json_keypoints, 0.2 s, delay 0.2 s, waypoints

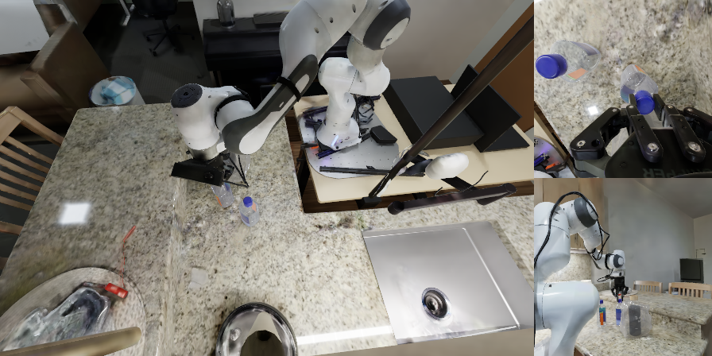R 301 -535 178, 2 0 -100, -36 -93 -1, 30. Camera 683 -424 823, -49 8 -87, 13 99 1
{"arm": {"points": [298.8, -536.0, 297.7, 310.5, -511.9, 178.0, 292.4, -559.0, 177.4]}}

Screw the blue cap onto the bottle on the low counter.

{"arm": {"points": [299.7, -535.1, 297.7, 317.6, -495.5, 178.1, 286.6, -574.0, 177.3]}}
